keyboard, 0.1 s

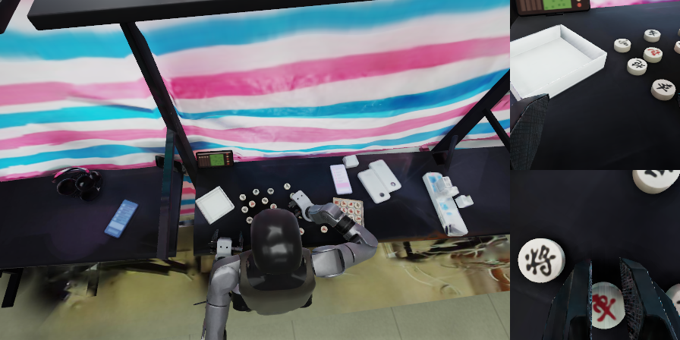R 156 1059 375, -32 86 39, 78 1 62, 16. L -115 992 270, 7 29 95, 100 3 -9, 82. Camera 1071, -2 88 47, 100 2 0

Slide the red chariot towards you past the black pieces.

R> d3 s5 x1
